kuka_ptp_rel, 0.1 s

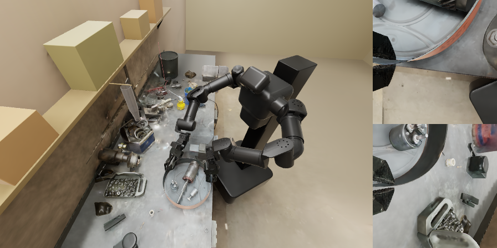R joints 109 -166 -91 -58 -81 18 -18, 696 44 58, 72 39 -58, 50 -86 5, 7. L joints -101 43 -120 -103 3 32 -71, 470 244 60, -1 20 -98, -89 45 10, 6. Camera 793 544 1060, -30 -61 -74, -90 44 0

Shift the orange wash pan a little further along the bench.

R: PTP_REL {A1 -0.45, A2 0.40, A3 -0.19, A4 -0.85, A5 -0.38, A6 0.59, A7 -0.39}
R: GRIP(0.0)
L: PTP_REL {A1 -0.60, A2 0.21, A3 0.09, A4 -0.38, A5 0.11, A6 0.00, A7 -0.51}
L: GRIP(0.0)
